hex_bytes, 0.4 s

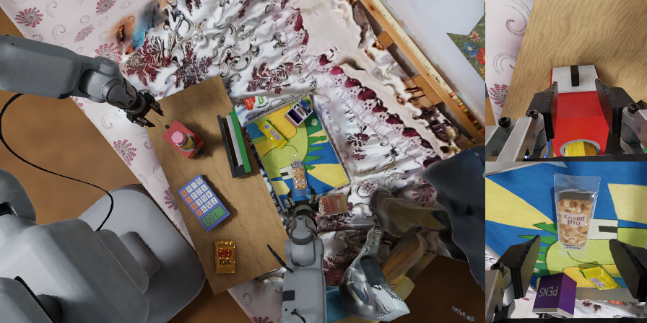R 171 1300 -28, 6 84 54, -98 16 -15, 62. L -272 1192 181, 25 95 -19, 63 0 78, 34. Camera 1390, -1 100 5, 100 1 0

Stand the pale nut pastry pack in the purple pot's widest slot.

80080B992800800800620800800800800800800AA5
